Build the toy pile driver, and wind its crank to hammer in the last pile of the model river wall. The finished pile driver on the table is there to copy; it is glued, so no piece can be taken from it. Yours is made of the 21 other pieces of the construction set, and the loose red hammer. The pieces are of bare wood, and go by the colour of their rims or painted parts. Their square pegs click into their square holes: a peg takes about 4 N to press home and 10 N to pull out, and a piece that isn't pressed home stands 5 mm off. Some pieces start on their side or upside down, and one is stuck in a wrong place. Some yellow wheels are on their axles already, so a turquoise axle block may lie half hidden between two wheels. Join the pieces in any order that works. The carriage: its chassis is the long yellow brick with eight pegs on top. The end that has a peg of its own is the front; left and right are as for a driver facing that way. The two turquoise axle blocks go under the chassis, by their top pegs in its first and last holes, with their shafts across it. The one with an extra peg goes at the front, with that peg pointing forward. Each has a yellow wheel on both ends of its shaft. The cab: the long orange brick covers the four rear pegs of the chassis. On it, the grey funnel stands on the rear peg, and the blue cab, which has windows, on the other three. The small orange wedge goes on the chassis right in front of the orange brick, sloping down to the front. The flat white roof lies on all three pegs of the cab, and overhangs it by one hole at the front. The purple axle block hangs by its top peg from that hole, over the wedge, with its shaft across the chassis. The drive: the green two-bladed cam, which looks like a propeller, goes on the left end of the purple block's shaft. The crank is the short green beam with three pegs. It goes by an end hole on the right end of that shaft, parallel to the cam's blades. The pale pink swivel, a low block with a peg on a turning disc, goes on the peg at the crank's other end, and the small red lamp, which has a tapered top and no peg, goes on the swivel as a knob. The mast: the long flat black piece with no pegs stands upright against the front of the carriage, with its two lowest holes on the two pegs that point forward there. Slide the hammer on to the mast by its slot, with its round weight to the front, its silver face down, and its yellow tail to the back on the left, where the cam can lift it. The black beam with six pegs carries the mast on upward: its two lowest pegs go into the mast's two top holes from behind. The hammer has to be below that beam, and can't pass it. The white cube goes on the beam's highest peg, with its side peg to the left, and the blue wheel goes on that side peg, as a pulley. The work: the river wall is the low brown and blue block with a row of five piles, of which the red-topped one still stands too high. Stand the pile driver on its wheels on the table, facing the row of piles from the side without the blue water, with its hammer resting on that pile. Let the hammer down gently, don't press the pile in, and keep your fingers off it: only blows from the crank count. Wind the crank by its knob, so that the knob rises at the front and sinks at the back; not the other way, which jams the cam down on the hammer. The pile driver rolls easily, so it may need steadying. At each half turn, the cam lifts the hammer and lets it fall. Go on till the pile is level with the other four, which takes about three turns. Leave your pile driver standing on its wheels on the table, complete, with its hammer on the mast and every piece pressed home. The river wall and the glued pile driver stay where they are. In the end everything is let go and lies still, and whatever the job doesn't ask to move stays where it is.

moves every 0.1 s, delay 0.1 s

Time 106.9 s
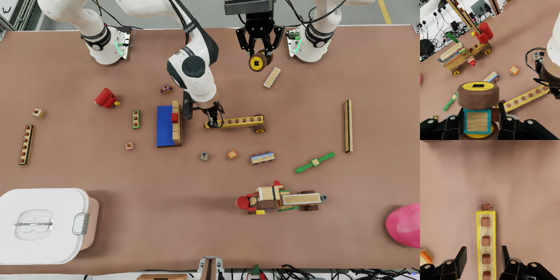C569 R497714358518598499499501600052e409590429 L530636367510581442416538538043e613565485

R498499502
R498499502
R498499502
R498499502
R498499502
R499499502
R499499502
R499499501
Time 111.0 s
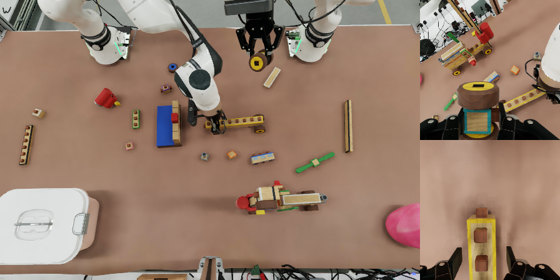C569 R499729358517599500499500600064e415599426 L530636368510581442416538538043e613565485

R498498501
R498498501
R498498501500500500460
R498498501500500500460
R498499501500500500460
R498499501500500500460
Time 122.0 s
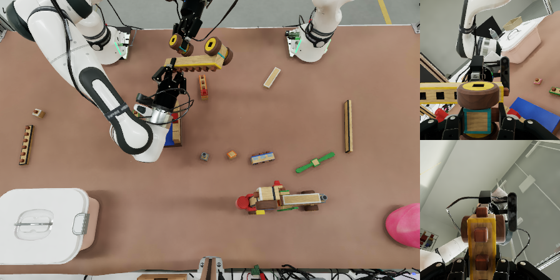C569 R464651386532470590437422496033e381607394 L464652398469531410430557544043e579596514

L485504496498499502490
L485504496497499502490
L485504496497499502490
L486504496497500502490
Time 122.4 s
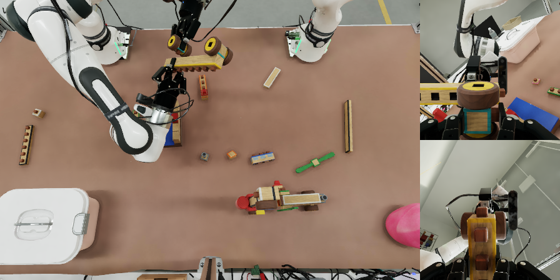C569 R464651386532470590437422496033e381607394 L463653398469532410430556544043e578596513

L486504495496500502490
L486503494496500502490
L486504493496500502490
L486503491496499502490
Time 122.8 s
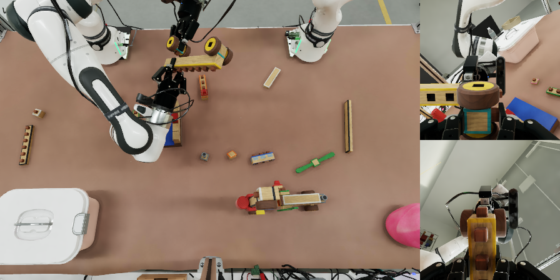C569 R464651386532470590437422496033e381607394 L461654398469532411431556545043e576597512

L486504490496499503490
L487503490496500503490
L487503490495500502490
L487503490495500502490
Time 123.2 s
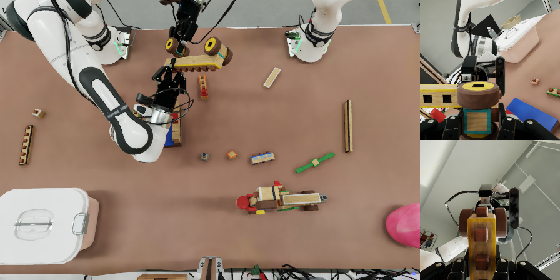C569 R464651386532470590437422496033e381607394 L461654396469532411430556544043e575597511

L486503490495500502490
L486503491495500502490
L487503492495501502490
L488503493495501502490
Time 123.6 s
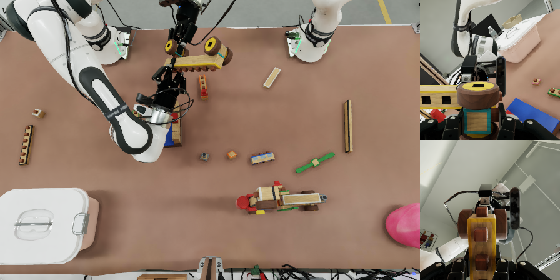C569 R464651386532470590437422496033e381607394 L460655395470532410430556544043e574597511

L488503494495501503490
L488502494495501503490
L488502494495501503490
L490502494495500502490
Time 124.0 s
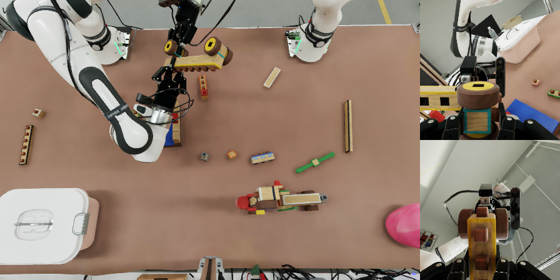C569 R464651386532470590437422496033e381607394 L459655395469532410430556544043e573598511

L493503495496500501490
L496502497497500500490
L498500498
hold
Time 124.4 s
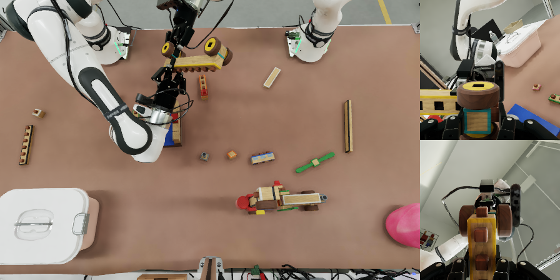C569 R463651386532470590437422496033e381607394 L457656393468528409429556542043e570603512

R501499502 L501499498
R501499502 L501499498
R501499502 L501499498
R501499502 L501499497
R501499502 L501499497
R501499502 L501499496
R501499502 L501500495
R501500502 L500500495
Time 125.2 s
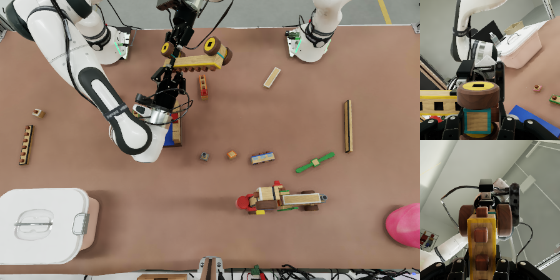C569 R463651386532470590437422496033e381607394 L457656393468527409429557542043e570604512

R502500502 L500501494
R502500502 L500501494
R502500502 L500501493
R502500502 L501501494
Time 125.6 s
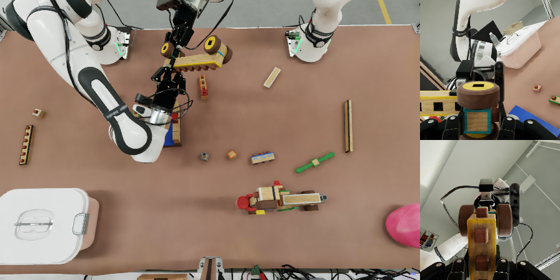C569 R463651386532470590437422496033e381607394 L456656393468527409429556542043e570604512

R502500502 L501501494
R502500502 L501501494
R502500502 L501501494
R502500502 L501501494
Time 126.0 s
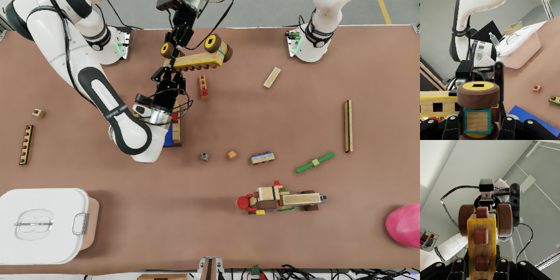C569 R463651386532470590437422496033e381607394 L456656393467527410429556543043e570604512

R502500502 L502501494
R502500502 L502501495
R502500502 L502501495
R502500502 L502501495
R502500502 L502501495
R502500502 L502501495
R502500502 L502501495
R502500502 L502501495
R502500502 L502501495
R502501502 L502501495
R502501502 L502501495
R502501502 L502501495
R502501502 L502501495
R502501502 L503501495
R502501502 L503502495
R502501502 L504501499
R502501502 L505500502
R502501502 L504500504499498499490
R502501502 L504500505499497499490
R502501502 L504501505498495498490
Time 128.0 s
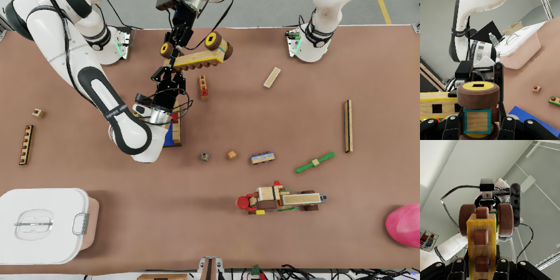C569 R463651386532470590437422496033e381606394 L456656393467527410429556543043e569604512

R501501501 L505502504497493497490
L505502503497494497490
L504502502498495497490
R500501498 L504502500499497497490
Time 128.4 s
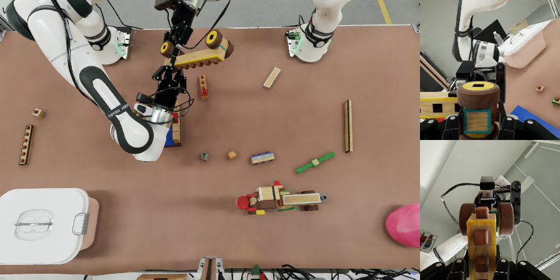C569 R464650387531469590437423495033e382606394 L456655394471526408427557538043e569604512

R499501497 L503502499499498497490
R499501497 L503502499499498497490
R499501497 L503502499499498498490
R499500498 L503501499
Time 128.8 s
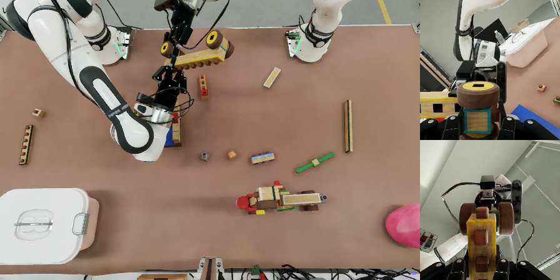C569 R464651387532470590437422496033e382606394 L456656394473526407427558537043e569604512

R498500498 L502501499
R498499499 L502501500
R498499499 L502500499
R498499499
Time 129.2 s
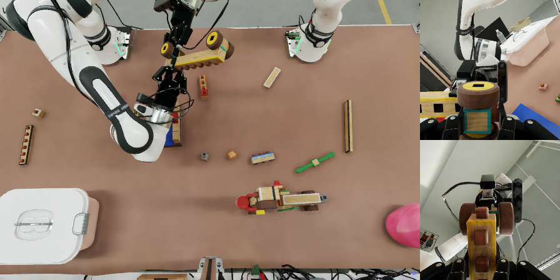C569 R464651387532470590437422497033e381606394 L457656393474525407428559536043e569605512

R498499499
R498499499 L501501499
hold
L500501499
L499501499
L499502498
L499502498
L498502497
L498502497
L498502497
L498502497
L498502497
L498502497
L498502497
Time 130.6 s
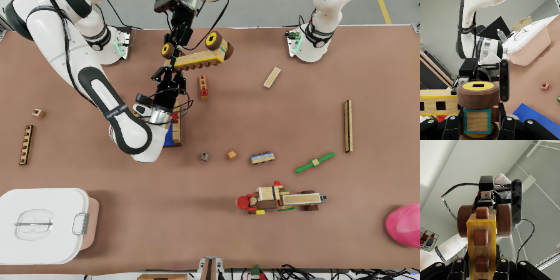C569 R463651386532470590437422497033e381606394 L457656393475525407427559536043e569605512

L498501497
R501499502 L499501498
R502499502 L499501498
R502499502 L499501498
R502499502 L499501498
R502499502 L499501498
R502499502 L499501498
R502499502 L500501498
R502499502 L500501498
R502499502 L500501498
R502499502 L500501498
R502499502 L500501500
R502499502 L501500502
R502499502 L502500504
R502500502 L502499505
R502500502 L503499507
R502500501 L504498508
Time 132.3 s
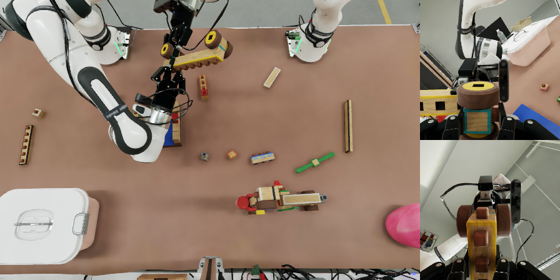C569 R463651386532470590437422496033e381606394 L456656393474525407428559536043e568605512

R502501501 L504498507
R502501500 L504498506
R502501499 L505498505
R502502498 L505498505
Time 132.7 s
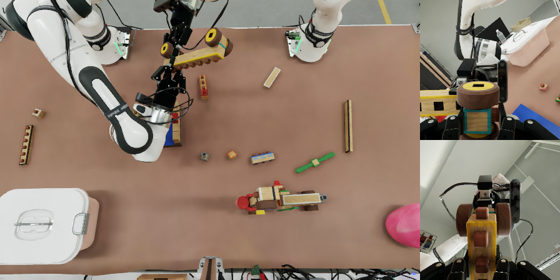C569 R463650387531470590437423495033e381606394 L456656393474525407428559536043e569605512

R502502498 L505498505
R502502498 L505498505
R502502498 L505498504
R501502497 L504498504
R501502496 L503497503
R500501496 L501498503
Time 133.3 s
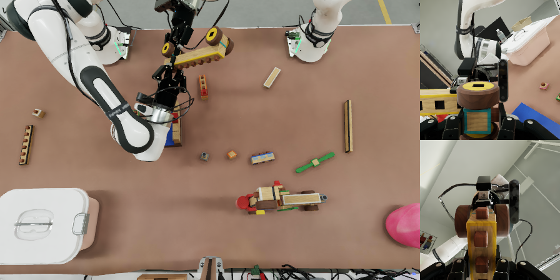C569 R464650388530470590437423495033e382606394 L458656394475525407427559536043e569605513

R500501496 L499498503
R500501496 L498499503
R499500496 L498500502
R499500497
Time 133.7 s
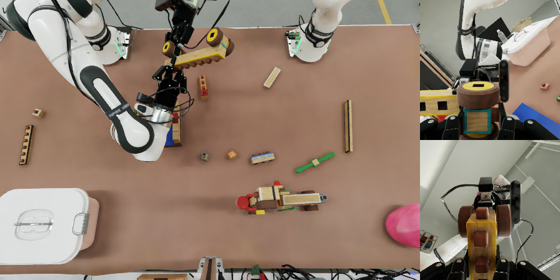C569 R464651387531470590437422496033e382606394 L458656394474525407427559536043e570605513

R499499498
hold
hold
hold
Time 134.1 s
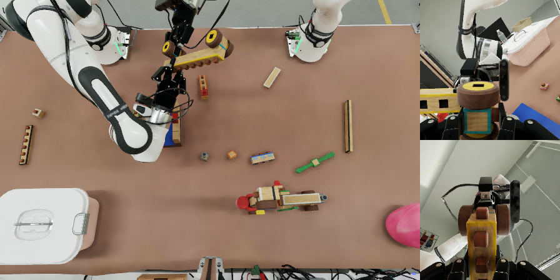C569 R463651386532470590437422496033e381606394 L458656394474525407427559536043e570605513

hold
L498501500
L498502500499499500490
L498502500498499500490
L497503500497498500490
L496503501497498501490
L495503500496498501490
L494503499496499502490
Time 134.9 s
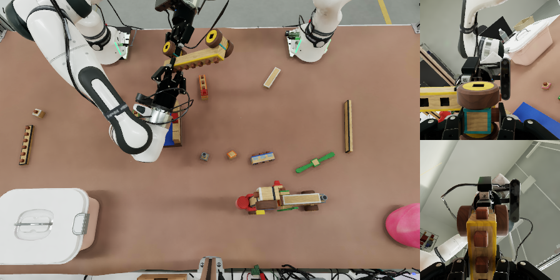C569 R464651387532470590437422496033e381606394 L458656395476524406427559534043e570605513

L493503498495499502490
L493503497495498502490
L493503497495498502490
L493503496495499502490
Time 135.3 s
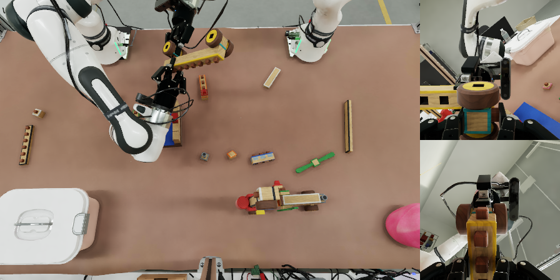C569 R464651387532470590437422496033e381606394 L458656395477523405426559532043e570606514

L493502495496499501490
L493502495496500501490
L493501495497500501490
L493501495497500501490
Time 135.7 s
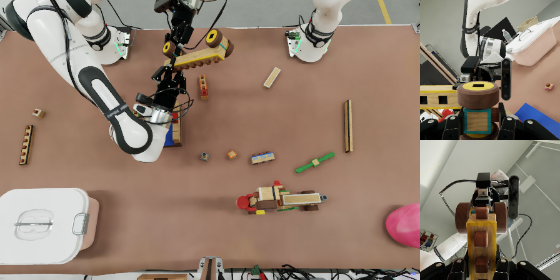C569 R464651387532470590437422496033e381606394 L458657395478522405426560531043e569608514

L494502496
L495502497
L496502498
L497501498
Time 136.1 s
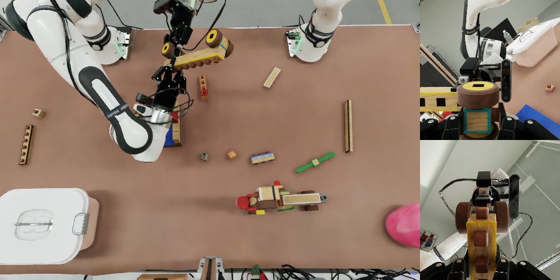C569 R464651387532470590437422496033e381606394 L457657394478520405426560530043e568609514

L497500498
L498500498
hold
hold
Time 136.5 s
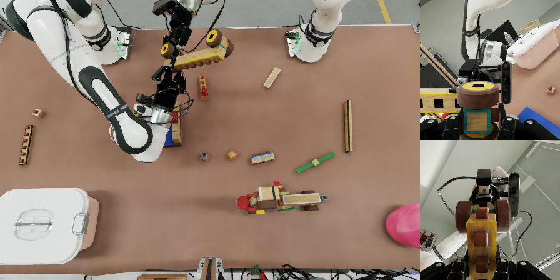C569 R464651387532470590437422496033e381606394 L456657393478519404425560529043e567611514

hold
L500500499
hold
L500501498
L500501498
L499501497
L499501497
L499501496
L499501496
L499502497
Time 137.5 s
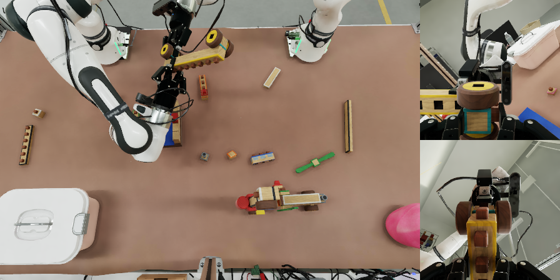C569 R464651387532470590437422496033e381606394 L456657392478519404425560529043e566611514

L499501498
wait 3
R501500502 L501501497
R502499505 L503501492501500500490
R503498507500499500490 L505501488
R504498510 L506501484501499500490
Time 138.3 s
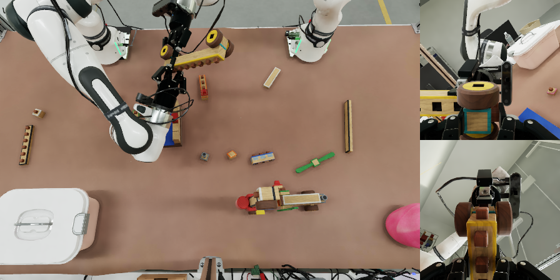C569 R464651387532470590437422496033e381606394 L456657391478519404425560529043e566611513

R504498510 L507501485
R504497510 L507501486
R504497510 L507500488
R504497510 L507500488
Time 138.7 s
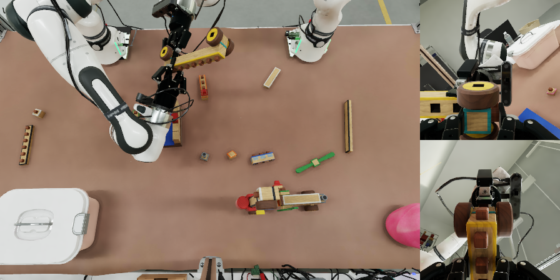C569 R464651387532470590437422496033e381606394 L456657391478519404425559530043e565611513

R504497510 L507500488
R503498508 L506500491
R502499507 L505500494
R501499505 L504500497501500500490
R500500503 L502500500
R500500501500500500490 L501500503
R499500500 L500500505
L500500505
L500500505
L500500505
L500500505
L501500505
L501500504
L501500504
L501500503
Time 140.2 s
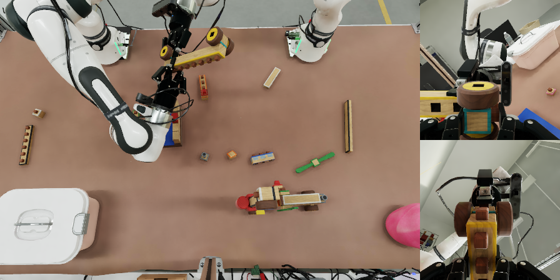C569 R464651387532470590437422496033e381606394 L455657391478519404425559530043e566611513

L501500502
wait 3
L501501501499500499490
L501501500498499499490
R501500503 L503501494498498499490
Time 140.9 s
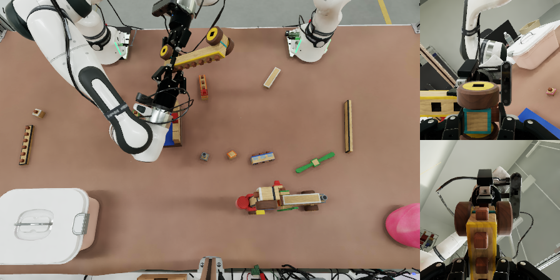C569 R464651387532470590437422496033e381606394 L456657392478519404425559529043e566611513

R502499507500499500490 L505501488498497499490
R504498510 L507501482498496499490
R505498513501498499490 L509501476498496499490
R504498512 L509502476498496499490
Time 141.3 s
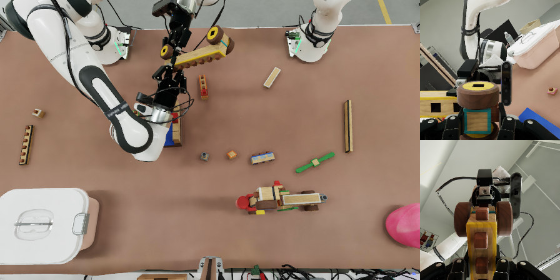C569 R464650387532470590437422497033e381606394 L456657391478519404425560529043e566611513

R503499512 L508502476498496499490
R503499512 L508502476498496499490
R502499509 L506502481498497499490
R501500507501499500490 L505502485498497499490
R500500505 L504502488499498499490
R500501504 L502502491
R499501502 L501502494
R498501500 L500502497499499499490
R498502499501500500490 L499502499
R497502498 L499502500
R497502498 L499502500
R497502498 L499502500
R497502498 L499502500
R497502498 L499502500
R497502498 L499502500
R498501497 L499501499
R498501497 L499501499
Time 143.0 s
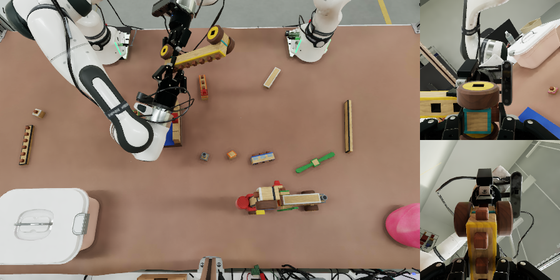C569 R464651387532470590437422496033e381606395 L456657392479519404425560528043e566611513

R498501497 L499501498
R499501498 L499501498
L500501497
L500501497
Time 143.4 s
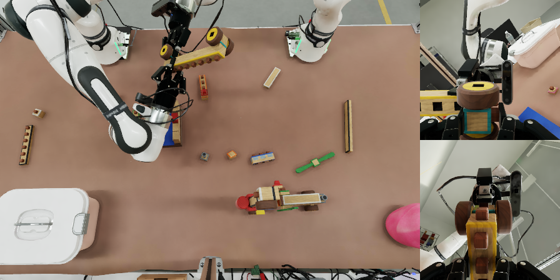C569 R464651386533470590437422497033e381606394 L455657392479519404426561528043e566611513

L500501498
L501500498
L501500498
hold
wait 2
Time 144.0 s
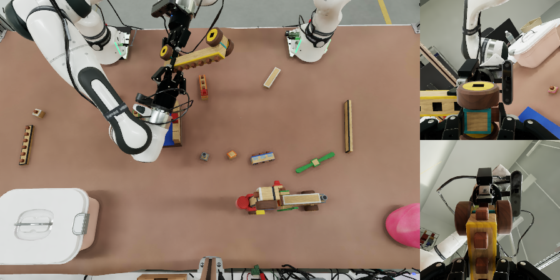C569 R464651386533470590437422497033e381606394 L456658392480519404426561528043e565611513

hold
hold
hold
hold
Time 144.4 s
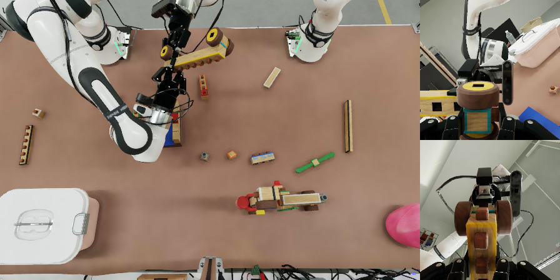C569 R464651386532469590437422496033e381607394 L456658391480519404426561528043e565611513

hold
hold
hold
L500499502499501501490
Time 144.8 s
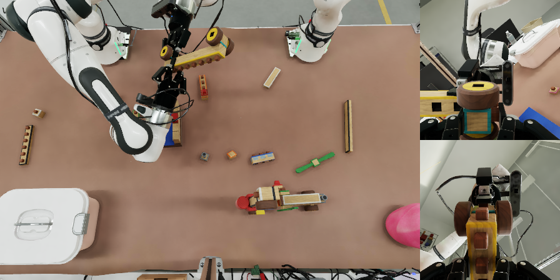C569 R464651386532469590437423496033e381607394 L456658391480518404425561527043e565612513

L500499503498501502490
L500500502
L501500501
R501500503 L503501496499500500490
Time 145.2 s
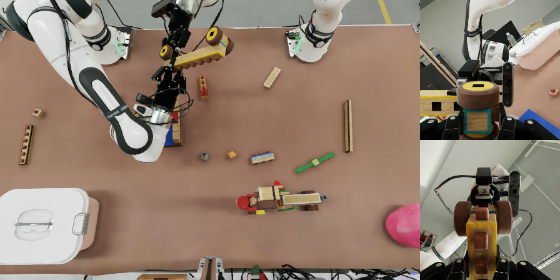C569 R464651386532469590437422495033e381607394 L455657391479517404424560527043e565613513

R502500506 L505501491
R504499509499499500490 L507501486500498500490
R505498511 L509501482
R506498514500498500490 L510501477500497500490
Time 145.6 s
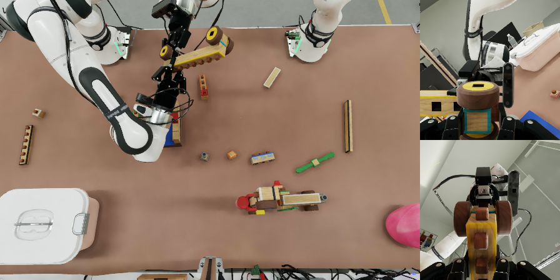C569 R464651387531469590437422495033e381607394 L455657391479516403424560526043e565614514

R507498517 L512501473500496499490
R506498517 L512501473500496499490
R506498517 L512501474500496499490
R504499514 L510501480500497499490
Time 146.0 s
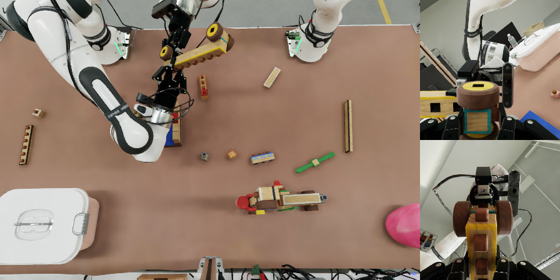C569 R464650387531469590437423496033e381607394 L455657391479516403424560526043e565614514

R503500511 L508501485
R502500509500499500490 L506501488500498499490
R502500507 L505501491501499499490
R501501505500500500490 L504501494
R500501504 L503501497
R500501502 L502501500501500499490
R499502500499501500490 L501501502
R499502500 L501501503
R499502500 L501501503
R499502500 L501501503
R499502500 L501501503
R499502500 L501501503
R499502500 L501501503
R499502500 L501500503
R499502500 L501500503
R499502500 L500500503
L500500503
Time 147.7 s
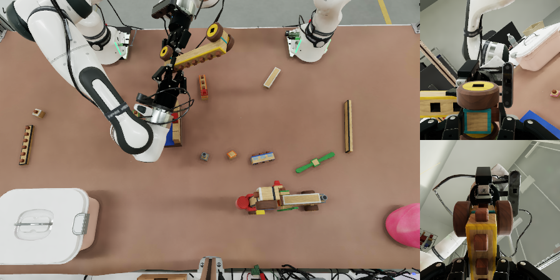C569 R464650387531469590437423496033e381607394 L455658391479516404424560526043e565614514

L500500502
hold
hold
R502501503 L502499496
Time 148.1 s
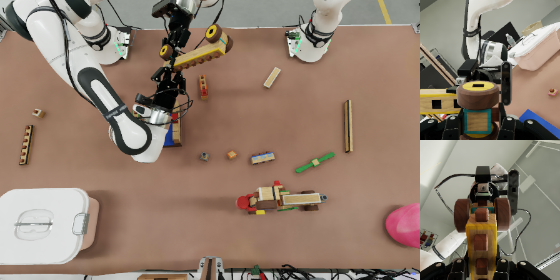C569 R463651386532470590437423496033e381607394 L455658392479517404425560527043e565614514

R502501504 L502497495
R502501503 L502497496
R502501503 L501497497
R502501502 L500497497
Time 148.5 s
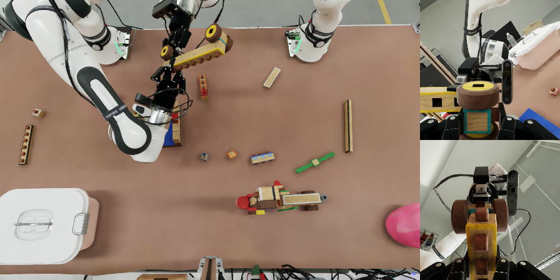C569 R463651386532470590437423497033e381606394 L456658392479517404425560527043e565614514

R502501502 L500497498
R501501502 L499498498
R501501502 L499498498
R501500502 L499498498
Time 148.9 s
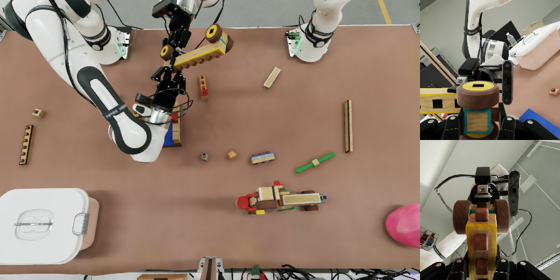C569 R463651386533470590437422497033e381606394 L456658392479517404425560527043e565614514

R501500502 L499499498
L500499498
L500500498
L500500498
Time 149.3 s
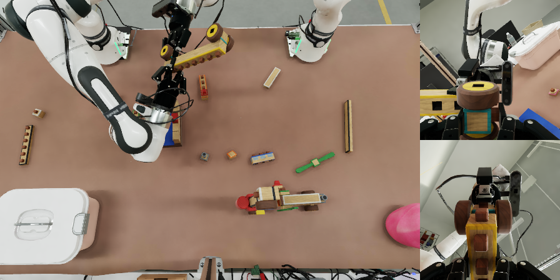C569 R464651387532470590437422497033e381606394 L456658391479517404424560527043e565613514

R498500498
R497501498
R497501498
R497501498 L499499502
R497501498 L500499504
R497501498 L500499506
R497500498 L500498507
R498500497 L501498508
R498500498 L501498510
L502498509
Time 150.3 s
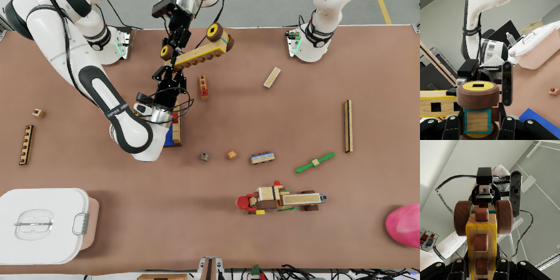C569 R464651387532470590437422497033e381606394 L455658392479517404425560527043e565613514

L502498509
L503498508
L503498507
R501498501 L502499508
